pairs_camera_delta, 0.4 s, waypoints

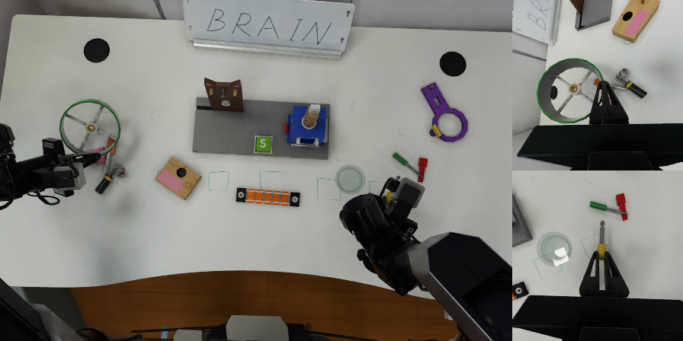R 265 65 908, 31 -42 85, 88 47 -9, 13. L -323 -26 891, 64 -29 71, 8 95 30, 3. Camera 951, 0 -17 -99

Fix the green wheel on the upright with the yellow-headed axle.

R: position x=-25 y=+7 z=-13 rotation rx=+1.5 ry=-4.5 rz=-1.2 grip=-13 | L: position x=+44 y=+0 z=-4 rotation rx=+10.5 ry=-6.2 rz=+10.3 grip=-3
